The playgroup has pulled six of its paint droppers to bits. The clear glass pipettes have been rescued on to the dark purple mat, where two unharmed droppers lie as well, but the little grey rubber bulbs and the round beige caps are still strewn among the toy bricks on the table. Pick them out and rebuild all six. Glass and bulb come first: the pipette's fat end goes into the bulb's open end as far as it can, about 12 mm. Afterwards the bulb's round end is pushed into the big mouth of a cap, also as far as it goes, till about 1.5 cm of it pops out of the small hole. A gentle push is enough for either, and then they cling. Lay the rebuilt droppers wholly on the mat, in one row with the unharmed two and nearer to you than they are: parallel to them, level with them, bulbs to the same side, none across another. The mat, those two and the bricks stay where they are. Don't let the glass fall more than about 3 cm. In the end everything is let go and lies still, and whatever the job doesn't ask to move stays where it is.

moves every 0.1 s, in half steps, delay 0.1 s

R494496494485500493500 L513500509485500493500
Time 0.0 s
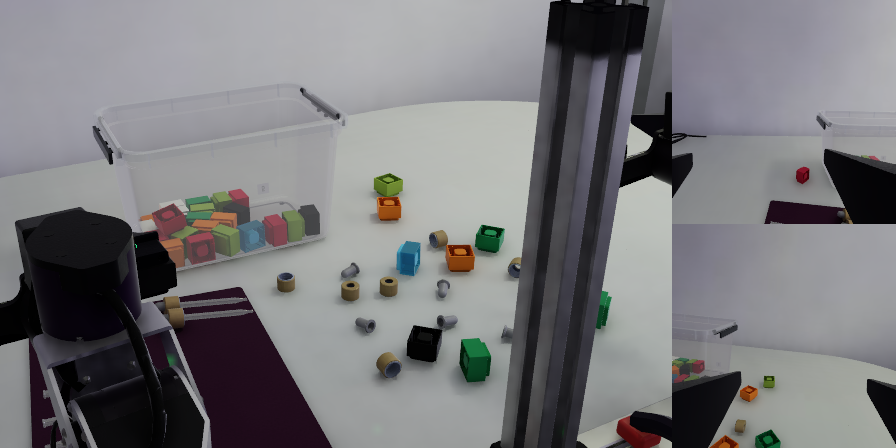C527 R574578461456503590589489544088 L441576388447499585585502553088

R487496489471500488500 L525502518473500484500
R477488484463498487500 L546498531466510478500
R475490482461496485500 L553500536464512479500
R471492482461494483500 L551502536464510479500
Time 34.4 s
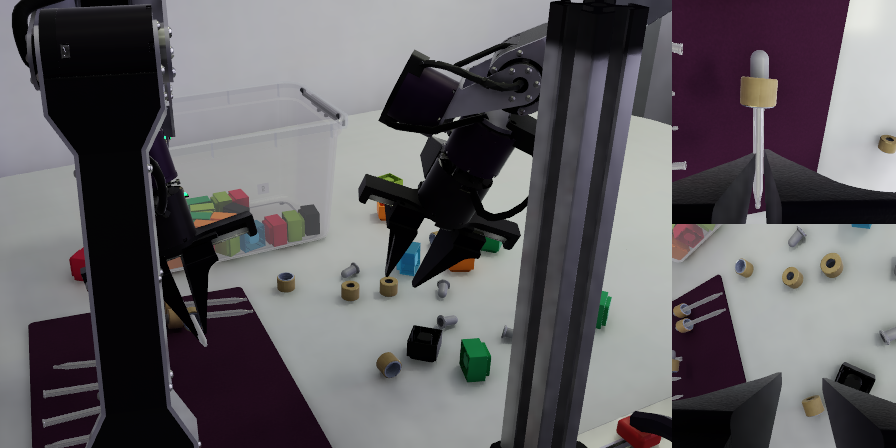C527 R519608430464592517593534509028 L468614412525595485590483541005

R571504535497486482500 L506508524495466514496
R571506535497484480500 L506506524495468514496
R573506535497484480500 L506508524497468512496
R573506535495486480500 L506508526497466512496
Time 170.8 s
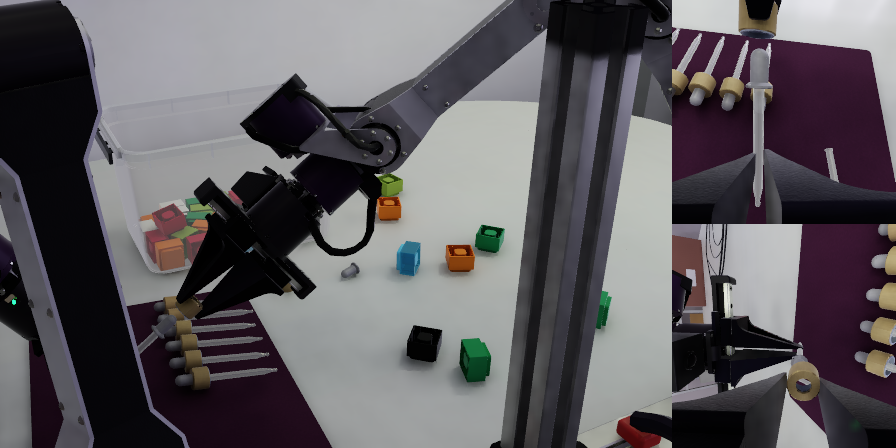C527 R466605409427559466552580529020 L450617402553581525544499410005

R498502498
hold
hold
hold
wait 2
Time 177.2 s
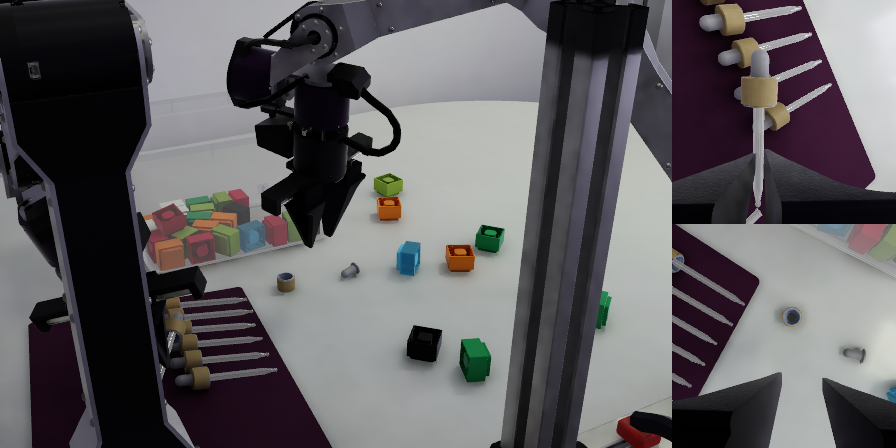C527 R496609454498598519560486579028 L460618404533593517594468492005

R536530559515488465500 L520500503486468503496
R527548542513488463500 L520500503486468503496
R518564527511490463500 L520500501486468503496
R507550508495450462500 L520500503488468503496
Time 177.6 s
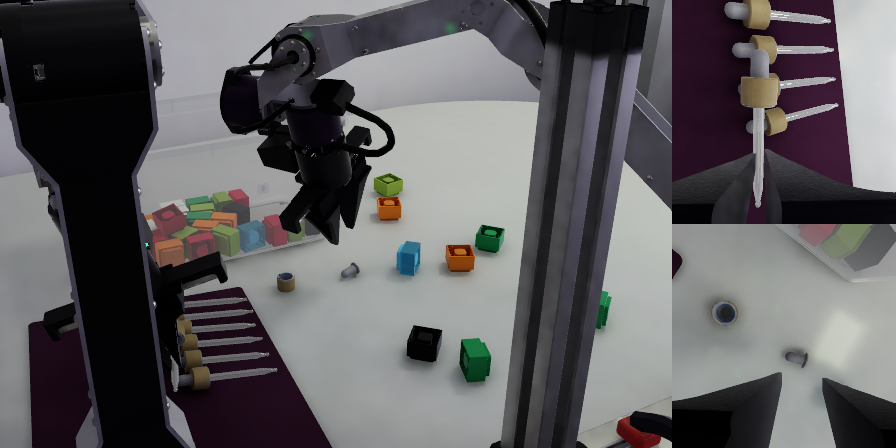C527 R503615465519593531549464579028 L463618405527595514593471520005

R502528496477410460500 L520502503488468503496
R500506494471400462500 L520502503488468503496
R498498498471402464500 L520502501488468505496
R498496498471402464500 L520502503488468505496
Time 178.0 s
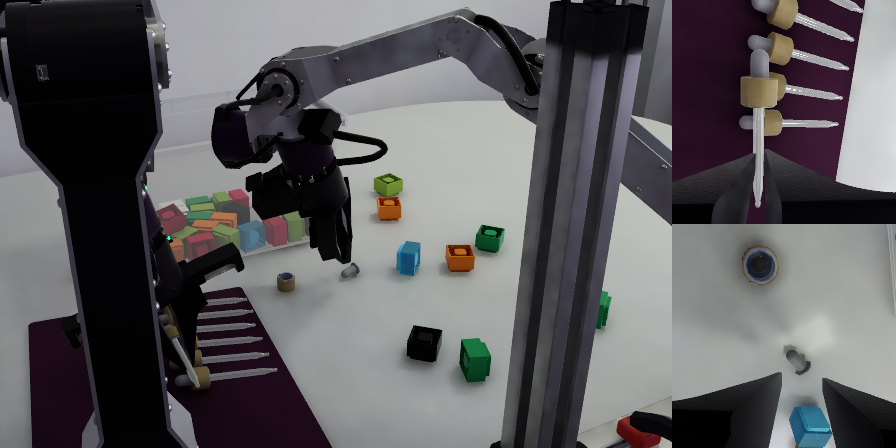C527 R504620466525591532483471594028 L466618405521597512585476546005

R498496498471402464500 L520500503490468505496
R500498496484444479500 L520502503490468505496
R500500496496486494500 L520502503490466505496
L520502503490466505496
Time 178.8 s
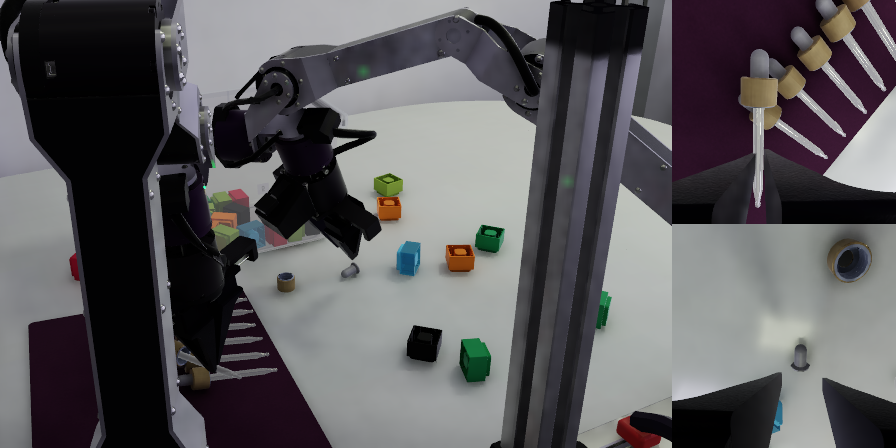C527 R504620465526591532434492575028 L472619406509599507549489586005

L518504503492466507496
L520504501492466507496
L520504501492466507496
L518506503492466507496
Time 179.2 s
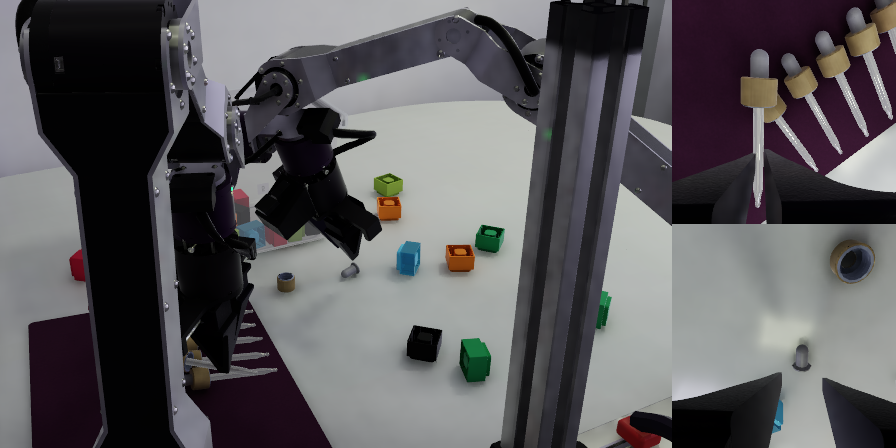C527 R504620465526591532434493574028 L474620406503600504524495597005

L518506503495466508496
L518508501495466508496
L520508501494466506496
L518510501497466508496
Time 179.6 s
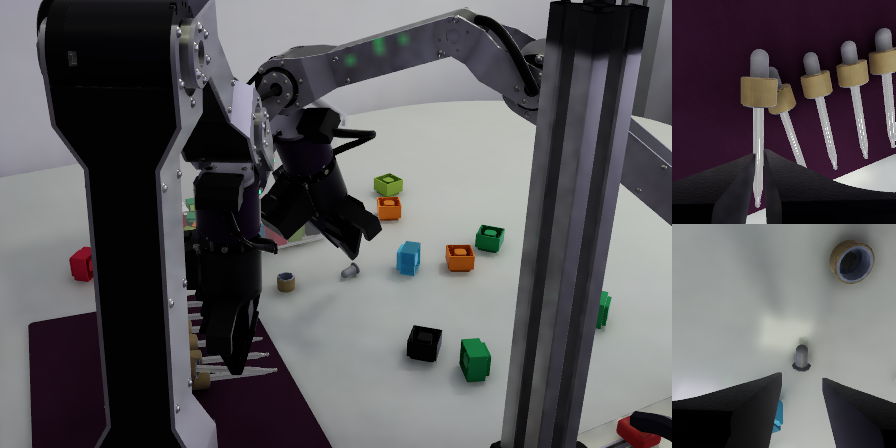C527 R504620465526591532434493574028 L477621407497600501497499600005

L516510501497466508496
L514512501497466508496
L510514501497466510496
L508516499496482506496
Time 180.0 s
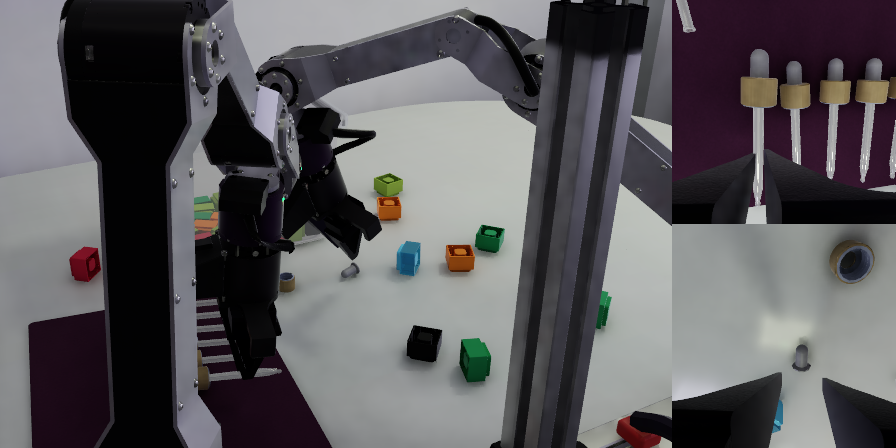C527 R504620465526591532434493574028 L479623407491600498470499595005

L508518497
L504518498500498500496
L502518498
L502518496
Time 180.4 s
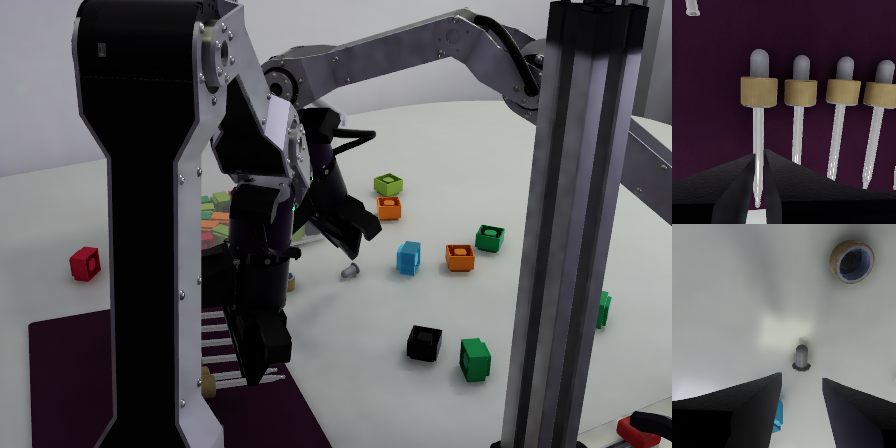C527 R504620465526591532434493574028 L480625408489599498465498594005

L502514496
L502508496
L502504496
L502502498
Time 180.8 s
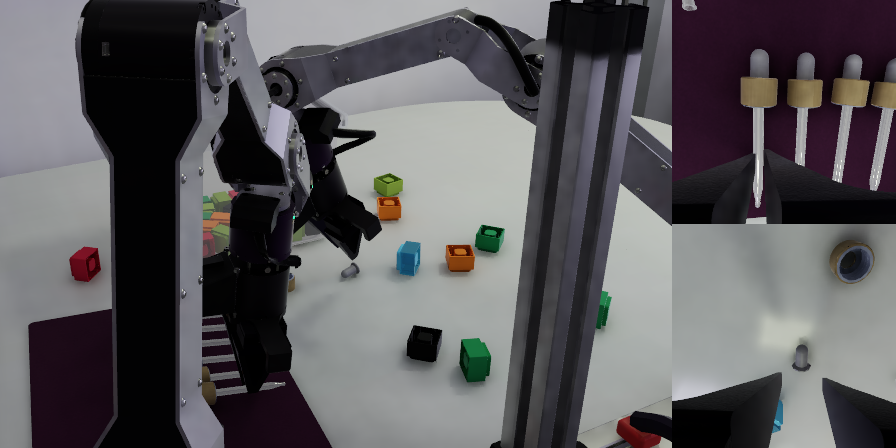C527 R504620465526591532434493574028 L480627408489599498465498594005

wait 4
L500500500500500500520
L500500500500500500520
L500500500500500500514
hold
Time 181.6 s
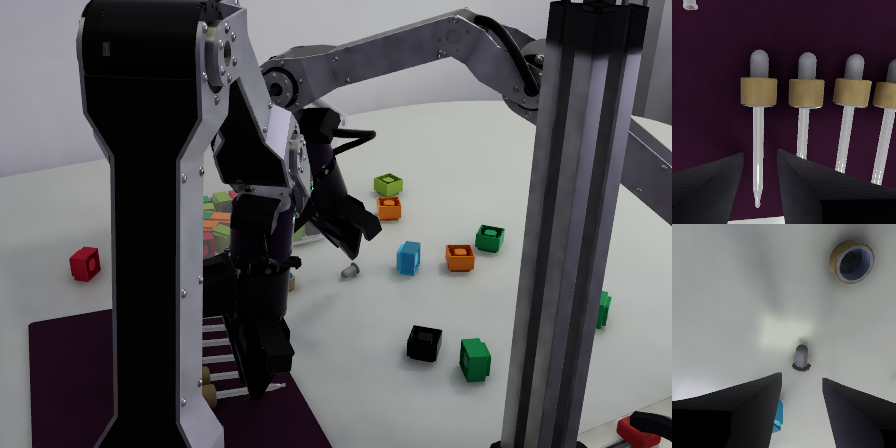C527 R504620465526591532434493574028 L480627408489599497465499594023

hold
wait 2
L500478500
L500458498
L487446493502514498500
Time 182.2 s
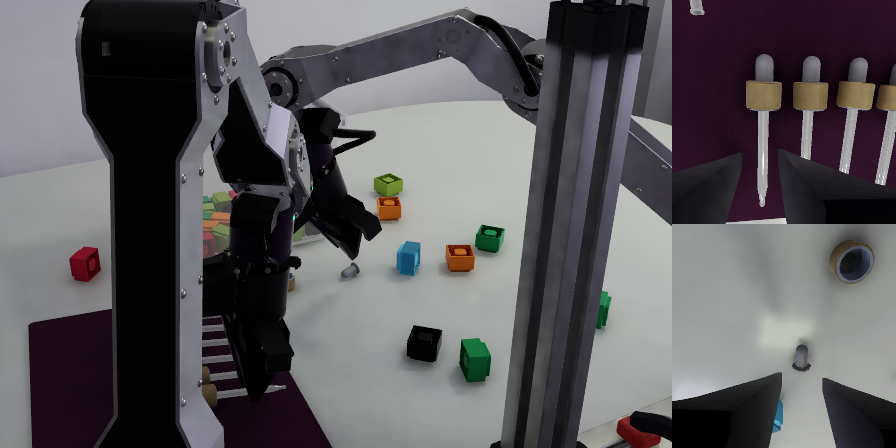C527 R504620465526591532434493574028 L480626406489599496465500594024

L475446490504526496500
L460462475502532494500
L449476468502534494500
L445490458500532494500
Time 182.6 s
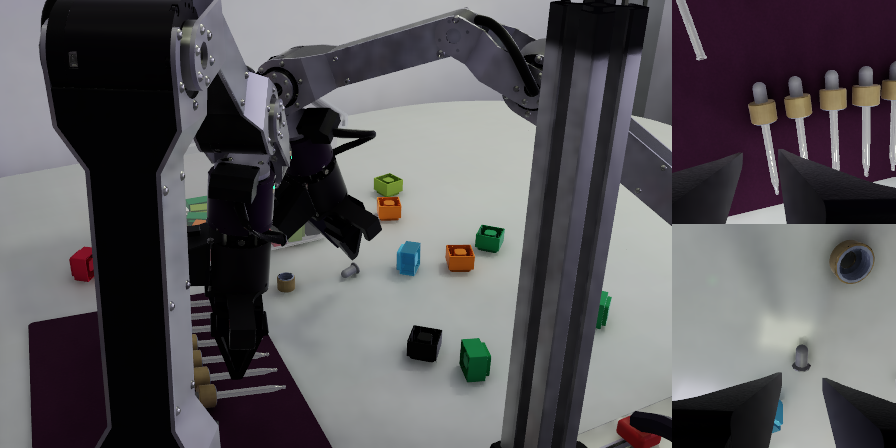C527 R504620465526591532434493574028 L475618404491600498486501599024

L445496458500530494500
L443500458502530494500
L443502460504532494500
L443504460502532496500
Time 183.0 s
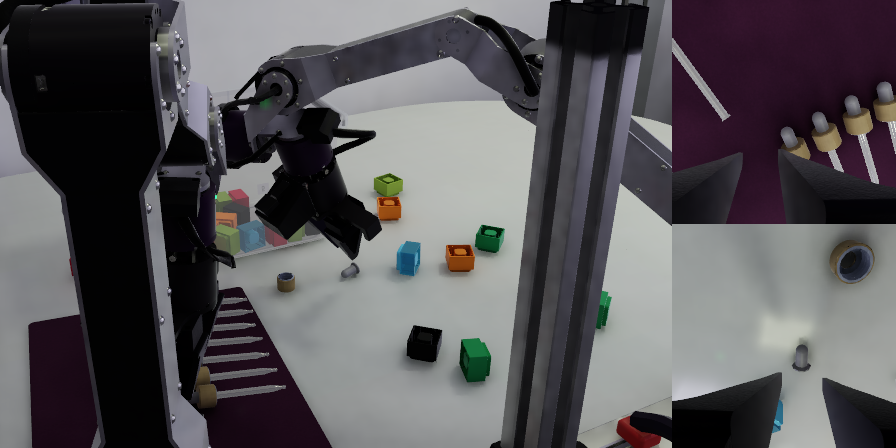C527 R504620465526591532434493574028 L466618396495600498514502599024

L445506460502530496500
L464504477502514498500
L468502478502510498500
L468504478504520498500
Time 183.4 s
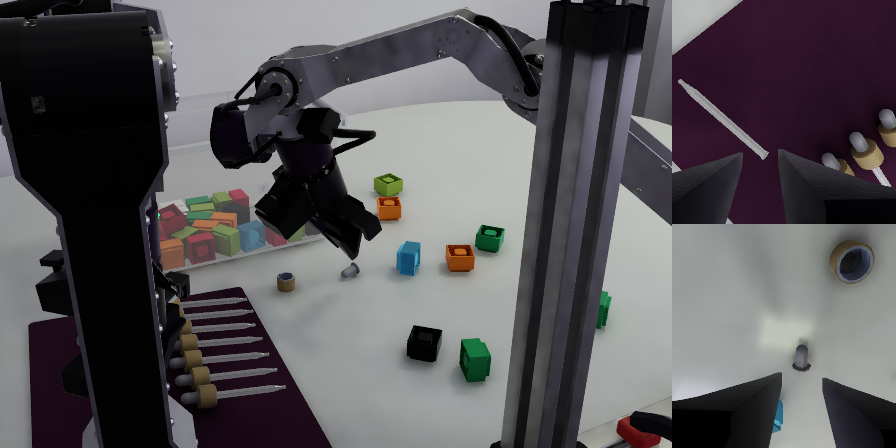C527 R504620465526591532434493574028 L458619389497600499533502594024

L466504476502518498500
L477502484502508498500
L481502489502508498500
L483504489502510498500
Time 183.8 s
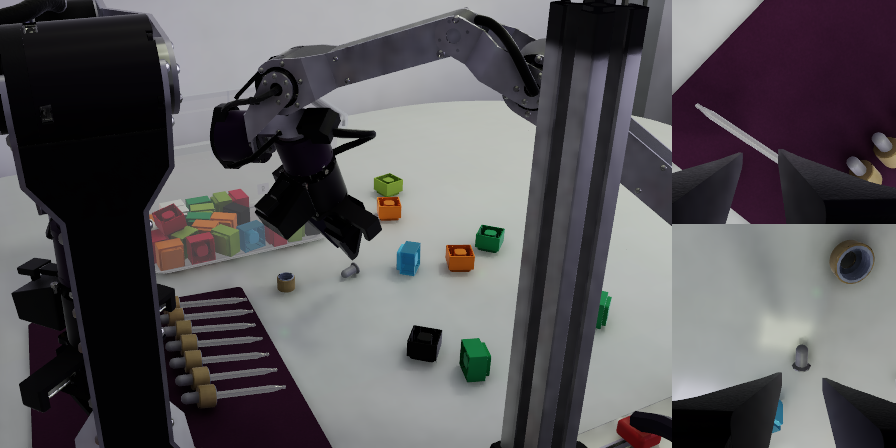C527 R504620465526591532434493574028 L453620386499600500545501589024

L483504489502508500500
L485504489502508500500
L485504491502508500500
L485504491502508498500
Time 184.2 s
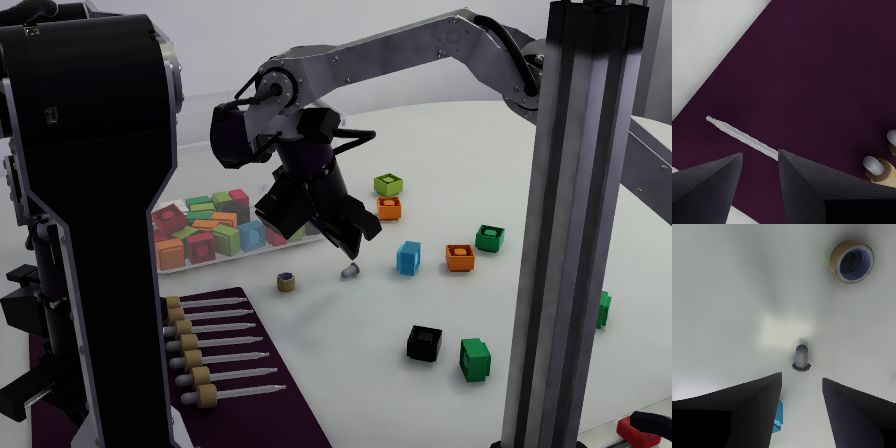C527 R504620465526591532434493574028 L451621384499600501551500586024

L485502491502508498500
L489502493
L494500496502546500500
L498500500502594500500
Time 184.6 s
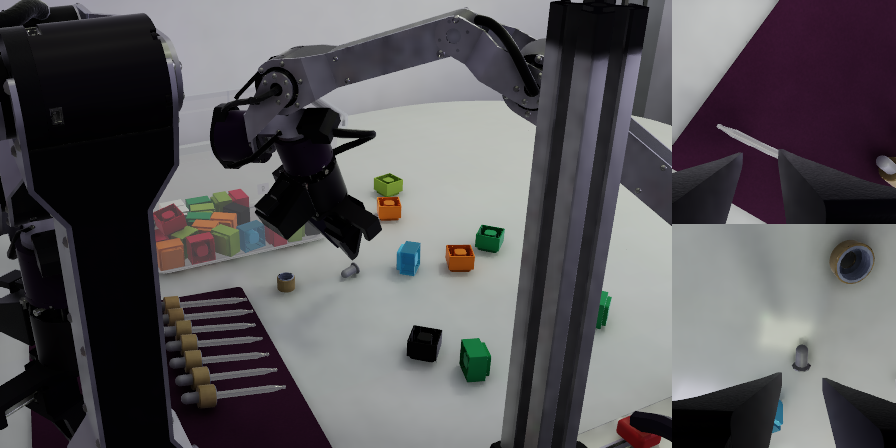C527 R504620465526591532434493574028 L449622382500600501561499579024

L498498502502606502500
L498498502502606502500
L498498502502608502500
L498498502502608502500
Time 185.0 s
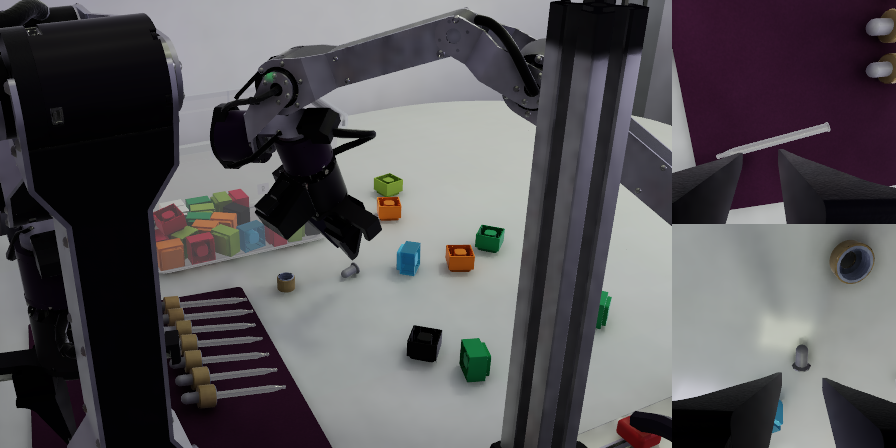C527 R504620465526591532434493574028 L449622382501600501599499513024

L498498502502608502500
L498498502500608502500
L498498500500608502500
L500498500502608502500
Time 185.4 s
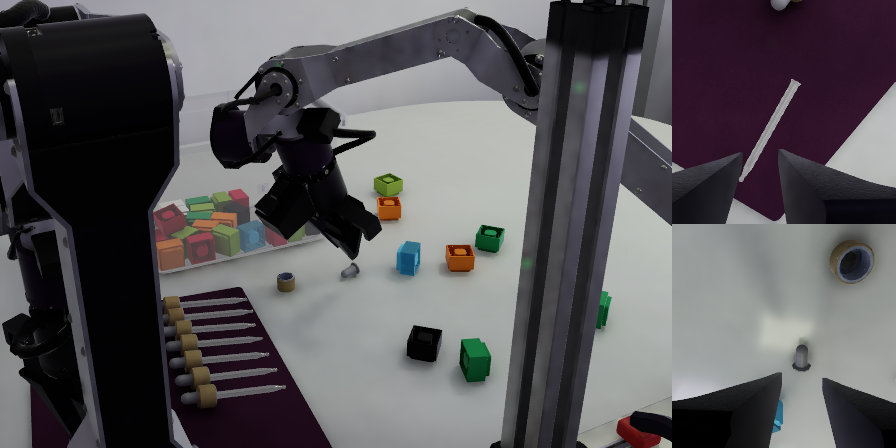C527 R504620465526591532434493574028 L449622382501600500577499436024

L498498500502560500500
L498500500500514500500
hold
hold
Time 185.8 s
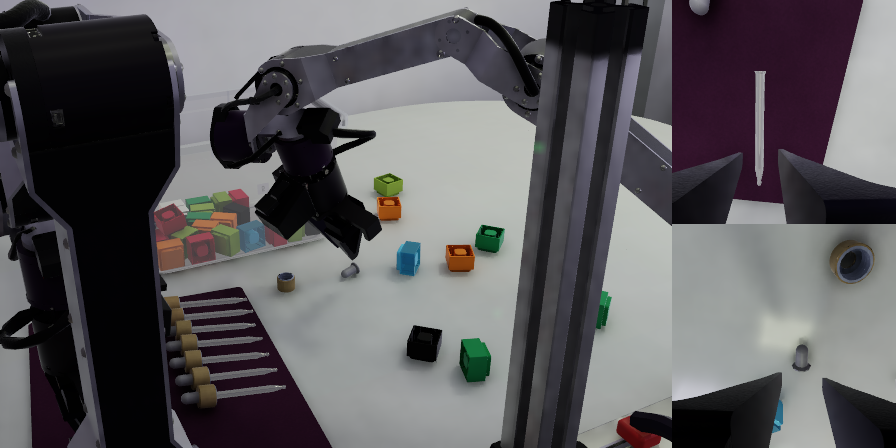C527 R504620465526591532434493574028 L449622382501600500549499413024

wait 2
R502518502 L498512500
R506536504 L498526502
R508546505 L500534500
R510546505 L502534496
R508532503 L502524494
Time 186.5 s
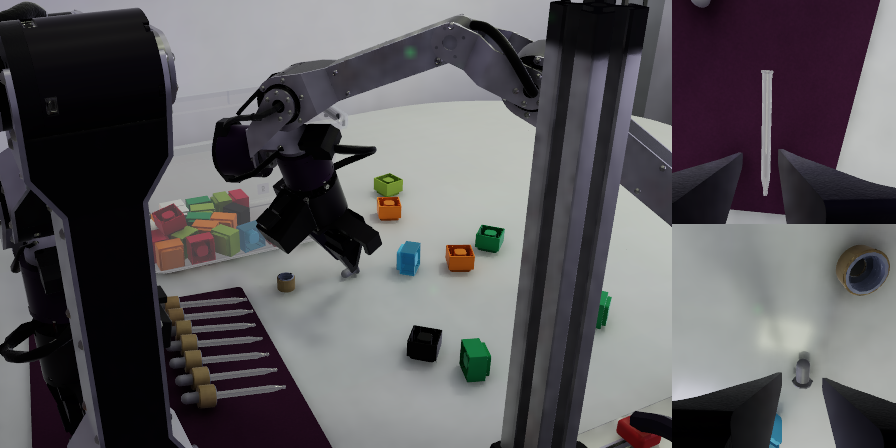C527 R504625465525591533433492574028 L448626383501600501549501413024

R506518504 L502516496
R504510504 L502512498
R502506504500500502473 L502508498500500502477
R502506504500500500473 L500506498500500502477
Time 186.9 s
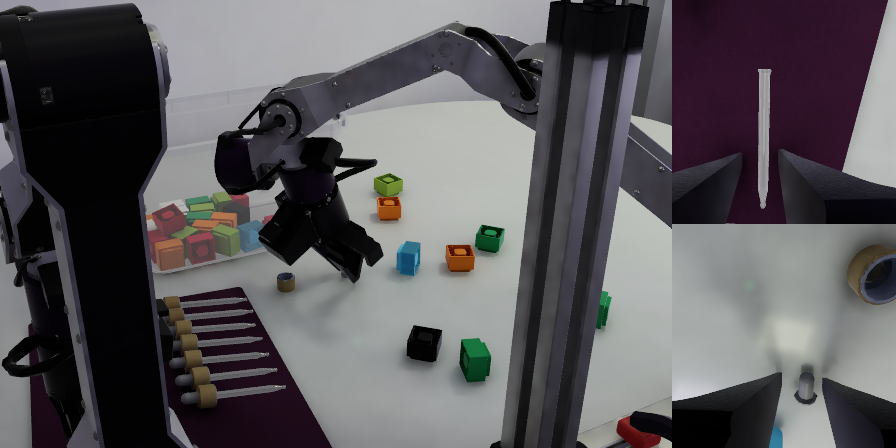C527 R504628465526591532433493574021 L448628382501600500549500413018

R504504504500500500487 L500502498500500502489
R502502504500500500491
R502500504500502500491
R502500504500502500491
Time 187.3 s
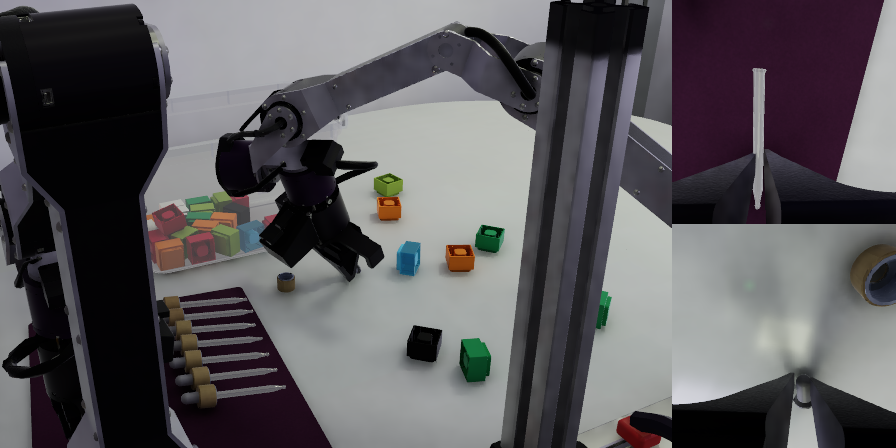C527 R504629465526591533432493573010 L449628382501600500549500413005

R502492504
R500486502
R500482500
R498480500
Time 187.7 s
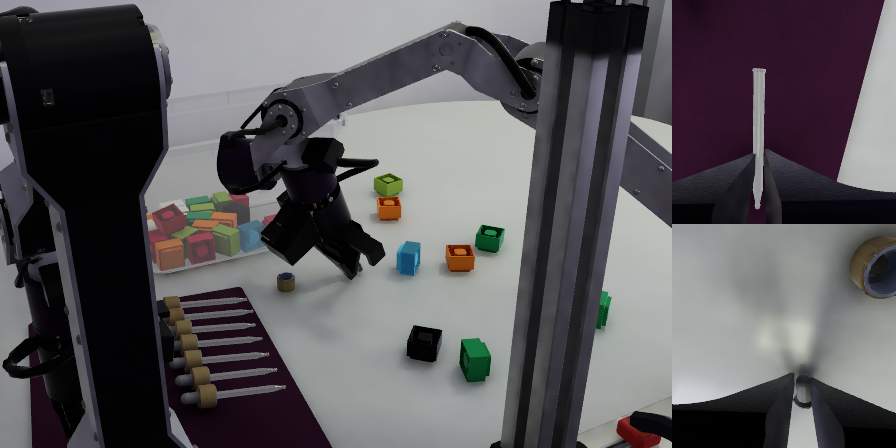C527 R505628466526591532433493574010 L449628382501600500548500413005

R498478500
R498478500
R498484500
R498490500
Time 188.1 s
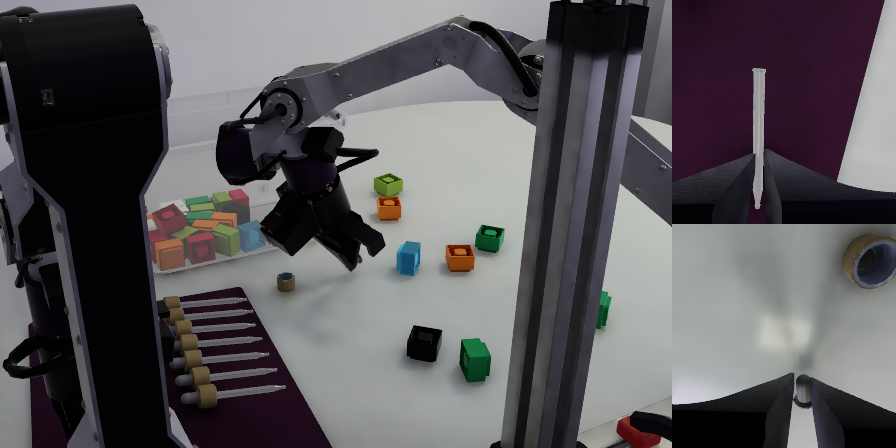C527 R505625466526591532433493574010 L449628382501600500548500412005

R500494500
R500496498
R500496498
R500496498
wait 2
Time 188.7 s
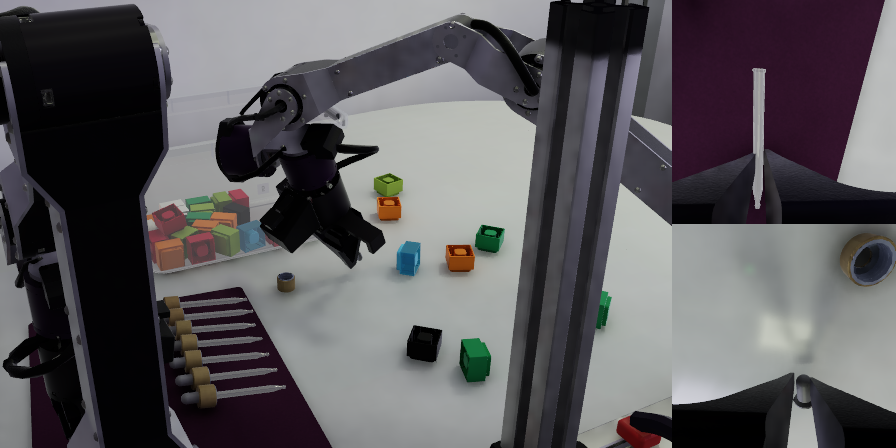C527 R505624466526591532433493574010 L449628382501600500548500412005

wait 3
R500476500 L498494500
R500454500 L498488500
R496462502513542517491 L498480500
R496482502527584534491 L500476500
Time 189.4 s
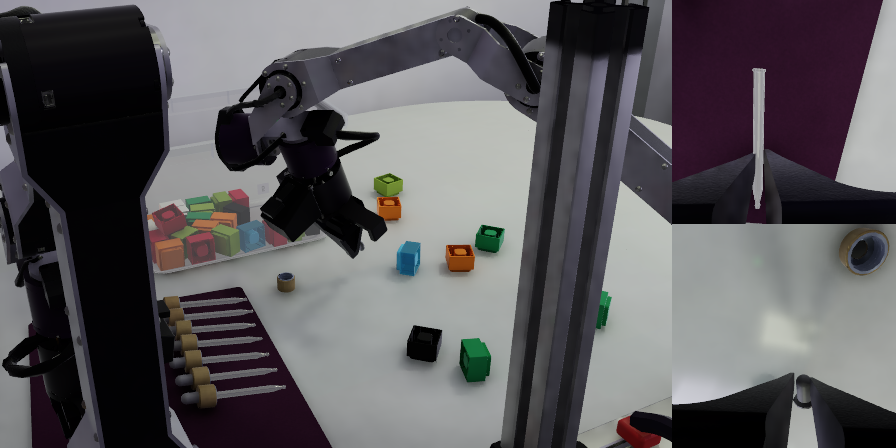C527 R505620466527591532438491578010 L449628381500600500548500412005

R500498502529596536491 L498474504500498498496
R502502500529598534491 L500474506
R500504500529598534491 L503474508500492494496
R500504500529596536491 L505476510497488492496
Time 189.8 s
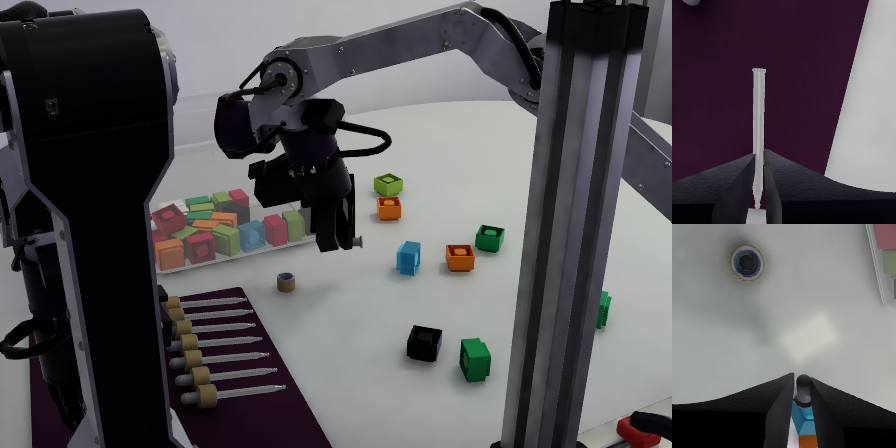C527 R504618466525591533510464593010 L449624382502600498549498413005

R500504500527596534491 L507478512497488490496
R502504500527596534491 L509480511497488490496
R500502502529598534491 L511482511495488490496
R502502502529598534491 L511484513495490490496
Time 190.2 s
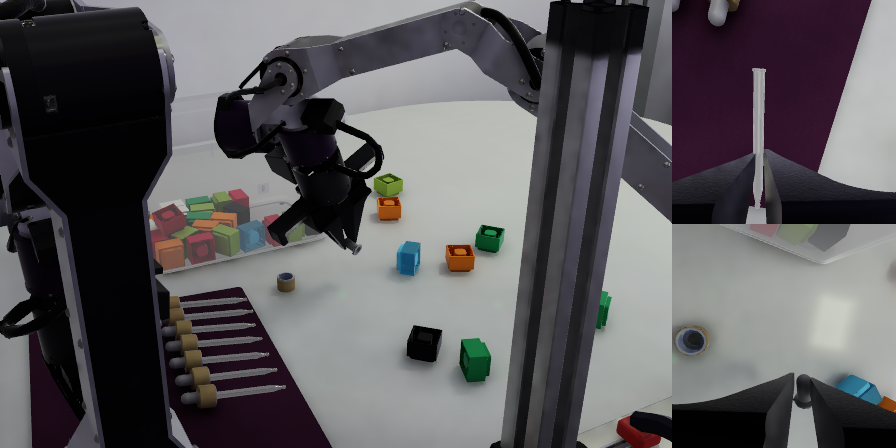C527 R504618466525591533577461551010 L450620383507600497557493418005

R495492492514558533491 L511484515495490490496
R489480485503520534491 L513486515495488490496
R484474471499510538491 L515486515495490490496
R479474461499508538491 L515488515495490490496
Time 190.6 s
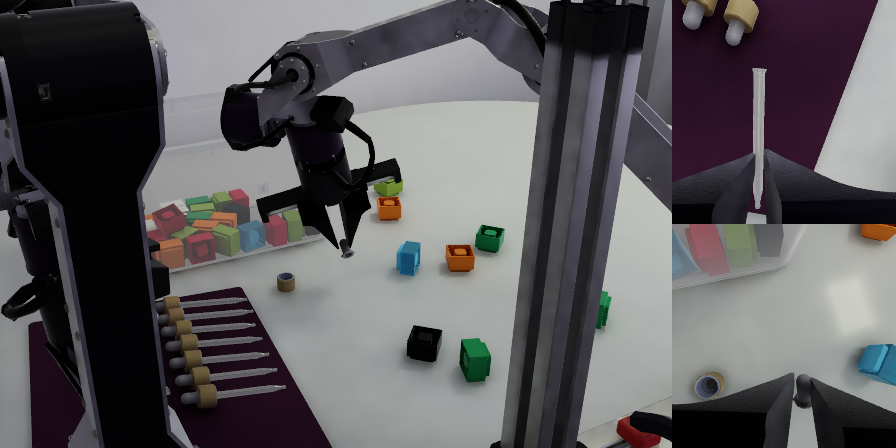C527 R502617464516594532597479515010 L452618385513599494563487423005

R479480455497508538491 L515488515493490490496
R476488452495508538491 L515488515493490490496
R476490452495508536491 L515490515493490490496
R476492452493508537491 L515490515493490490496
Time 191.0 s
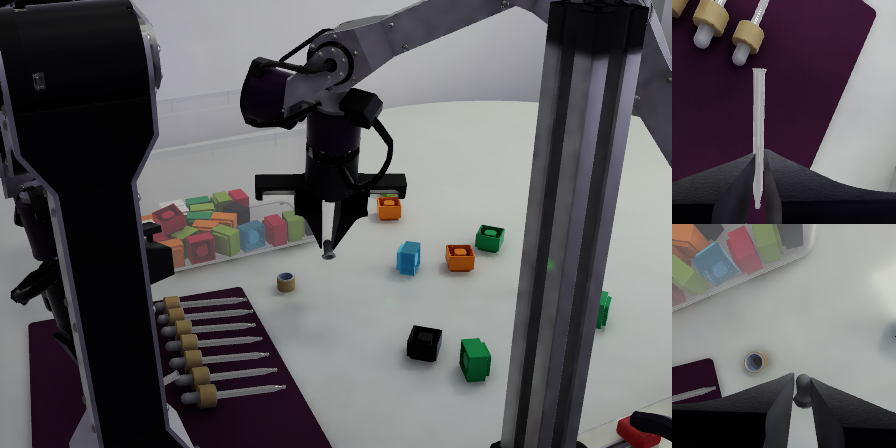C527 R497614457492595529600506507010 L455616388519598492567481429005

R476492452491508537491 L515490517493490490496
R478494451491508537491 L515490517493488492496
R478494451491508535491 L515490517493488492496
R478496451489508535491 L517490515493490490496
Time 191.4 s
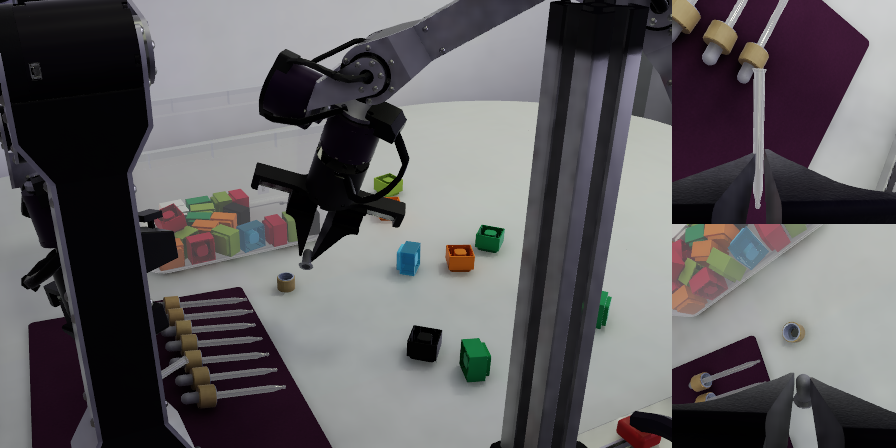C527 R492612448470592524595531499010 L457615391524596489572475436005

R478496451487506535491 L517492515493490490496
R478498451487506535491 L517492515491490491496
R478498451487506535491 L517492515491490491496
R478500449484504533491 L515492517493490490496
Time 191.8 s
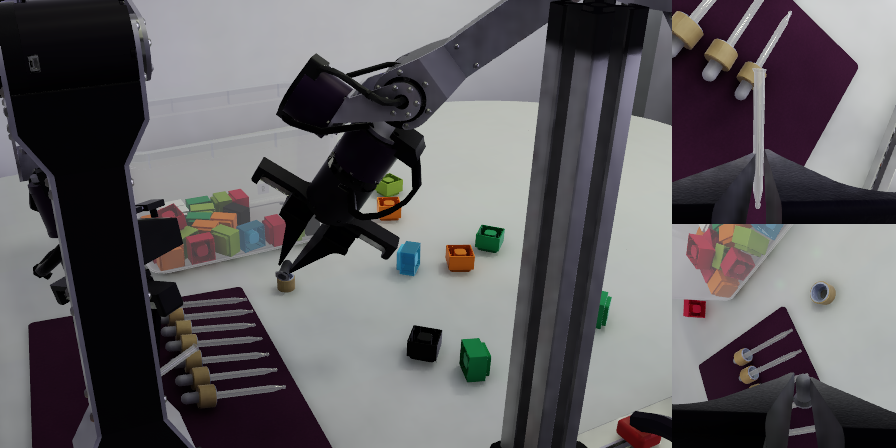C527 R486611440449584519584554489010 L460613393530594487575468443005

R480502449482504531491 L515492517491490493496
R478504451482504531491 L515492515491490493496
R477508454482504531491 L517492517491490491496
R479512457482502529491 L515492515491490491496
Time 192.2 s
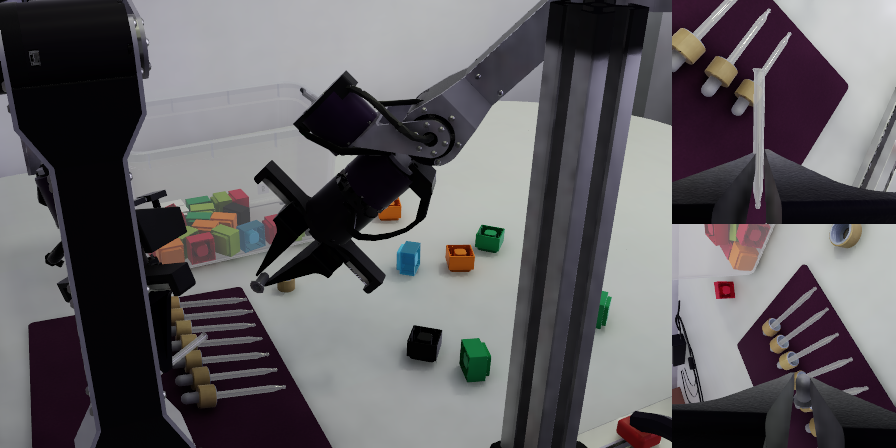C527 R480610431430571512568570477010 L462612396536592484578461450005

R488514471489500519491 L511494509496494494496
R496518474 L511494509496496496496
R494512474 L511492509494494494496
R490506473 L511494509496494494496
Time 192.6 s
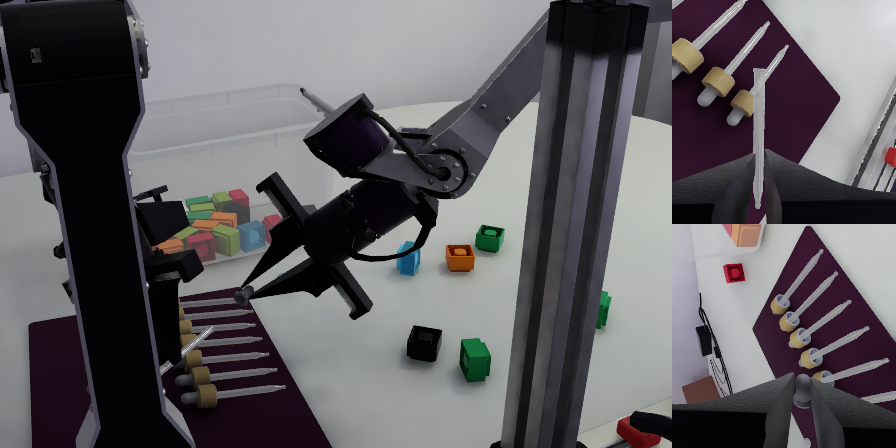C527 R478611426423563508559576472010 L464612398539590483579457455005

R492504479 L509496507496496496496
R493502482 L508494505496496496496
R491502485 L509492507496496494496
R491502485 L509494507496494494496
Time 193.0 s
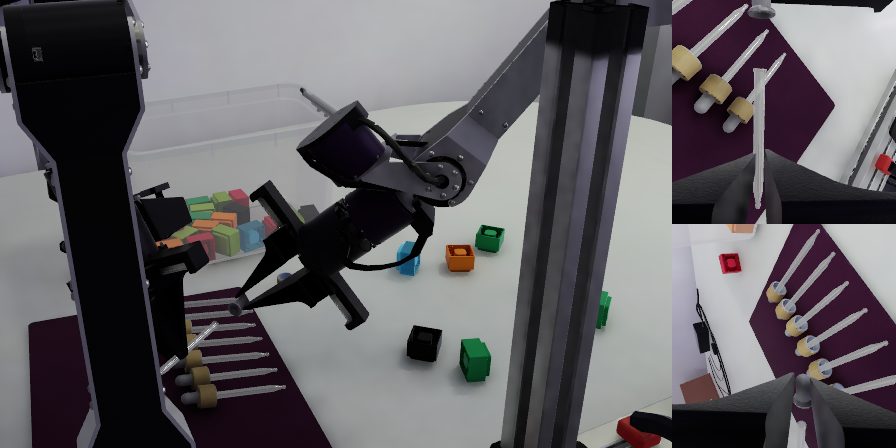C527 R476611422423563507559575472010 L465611399542589481579454459005

R493502482 L509494507496494496496
R495502484 L508494505496496496496
R495502490 L506494504
R498504496 L504496502
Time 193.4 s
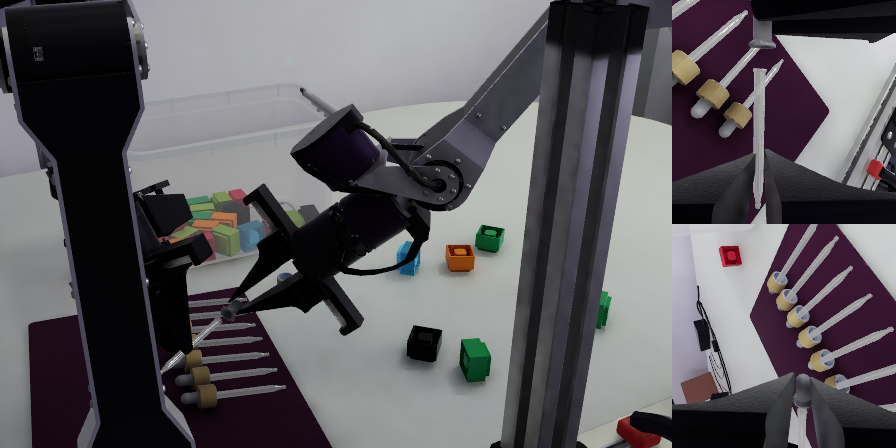C527 R475611420423563507559576472010 L466611400544588480579452462005

R500504500 L504496502
R500504500 L504496502
hold
hold
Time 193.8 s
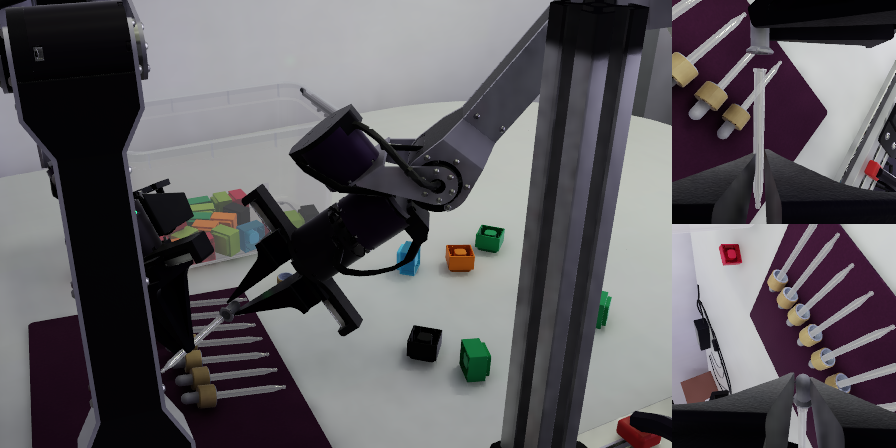C527 R475611420423563507559576472010 L467611400544587480579451463005

hold
hold
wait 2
R498496496
R497492492
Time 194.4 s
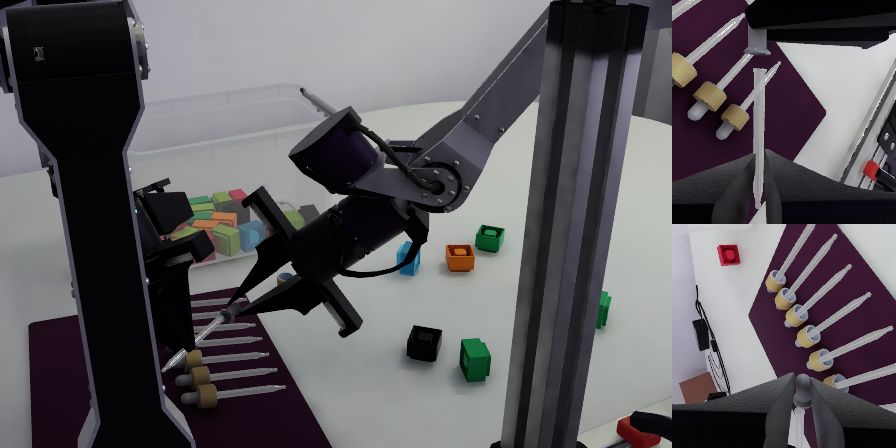C527 R475611420423563507559576472010 L467610401545587480579451463005

R495494488
R495496486
R493498484
R493498484
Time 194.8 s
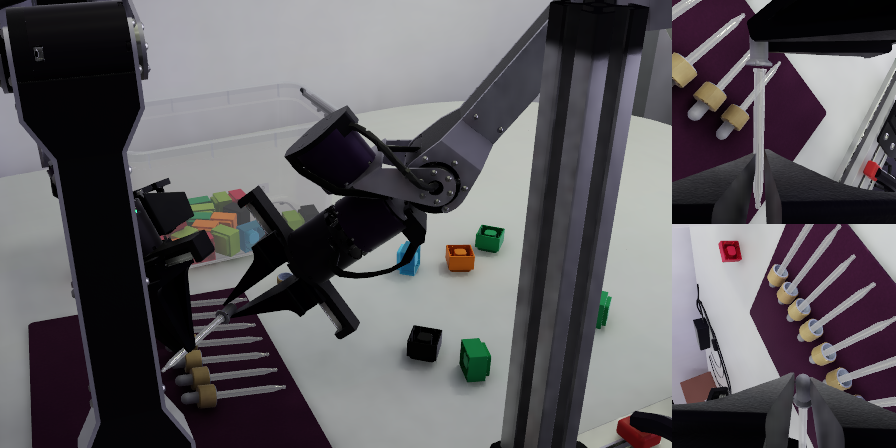C527 R474611418423563508559576472010 L467610401545587480579451463005

R495500484
R493500484
R493500484
R493500482
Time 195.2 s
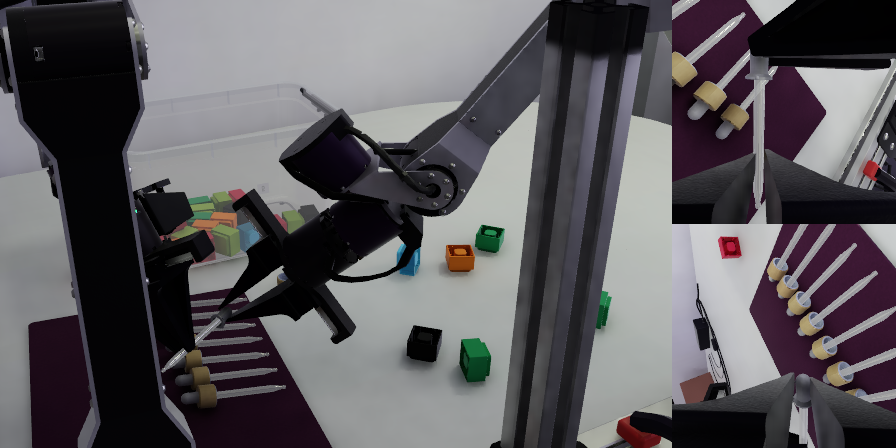C527 R473611416423563509559576472010 L467611400544587480579451463005

R495498486
R495498488
R497498492
R497498492
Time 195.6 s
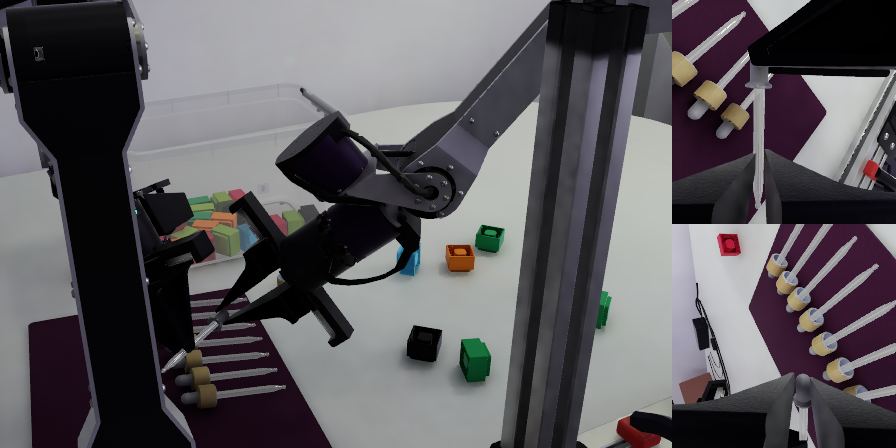C527 R473611415423563508559576472010 L467611400545587480579451463005

R498498494
R498500494
R498500494
R498500494
R498500496
R498498496
R500498496
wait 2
R500498498500498500516
R500498498500498500516
R500500500500500500512
R503502512 L494502498
R503502512 L494500498
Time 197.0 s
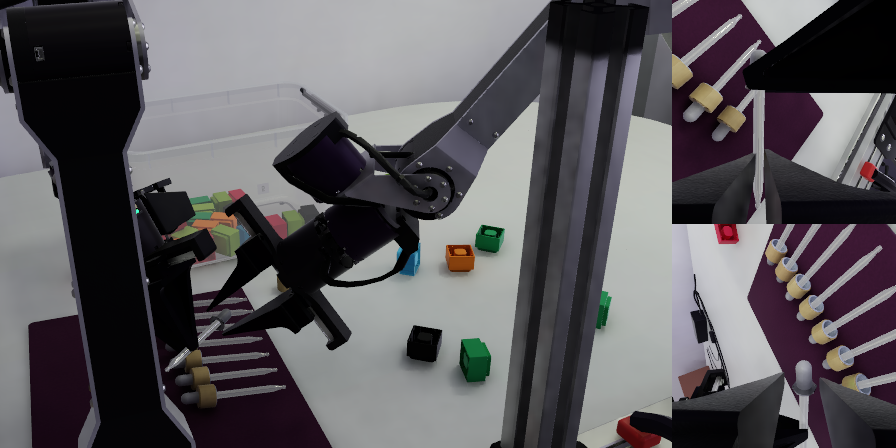C527 R472610412423563506560575473024 L467610401546587480579450464005

R503502510 L496500498
R502502506
R517490511500502498511
R531478516500502498511
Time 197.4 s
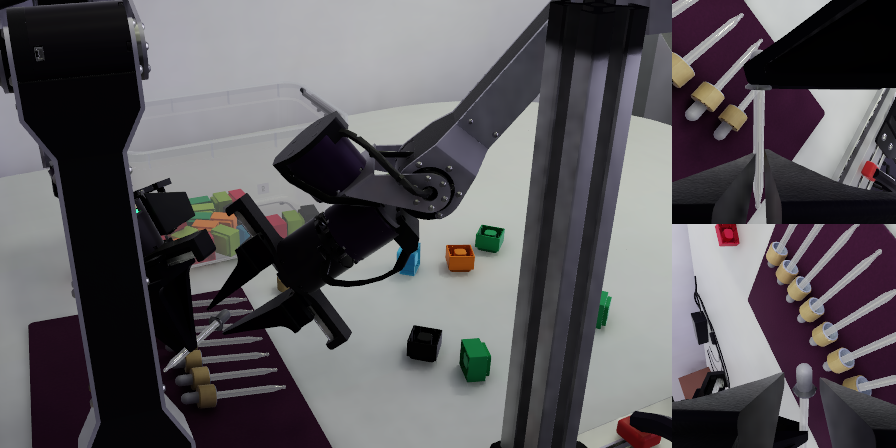C527 R472610413423563506560575472026 L467610400545587480579451463005

R542468529506494500506
R547464537514488499500
R542476555520484499500 L502496498498496498496
R535484564524478498500 L506492498494492496496
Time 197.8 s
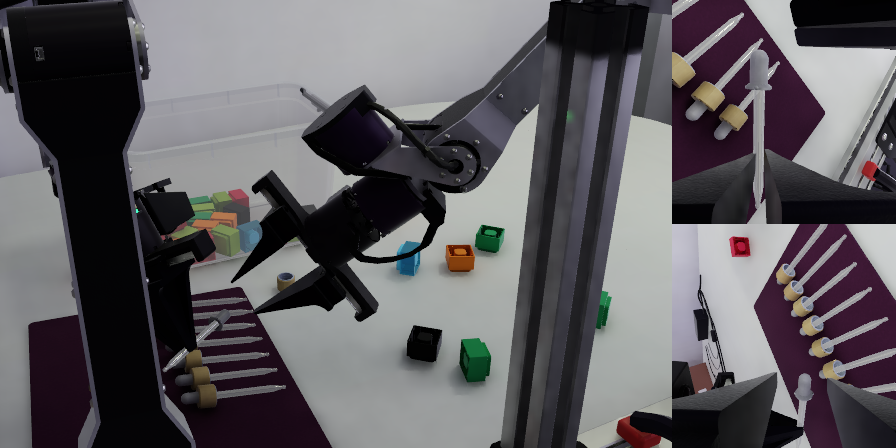C527 R479605418423564506562577482034 L467610400545587480579451463005

R527496572526480496500 L510490497492488497496
R524506574526482494500 L512488499492488495496
R518512575524480496500 L512488499492488495496
R514514575524478496500 L510488499490488495496
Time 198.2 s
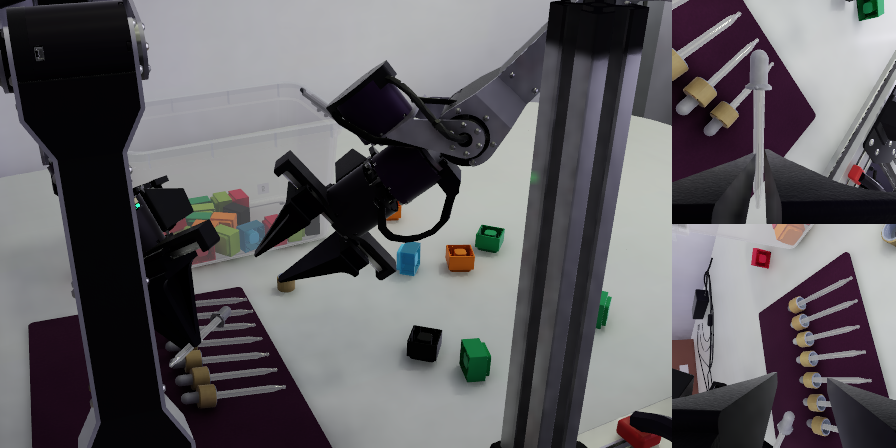C527 R484605430423564505564576509034 L469608400548585479580448471005

R512518577524480496500 L510490499490490495496
R510520575524480496500 L510490499490490495496
R510526575524480494500 L510490499490488495496
R507528574524480494500 L512490499490488495496
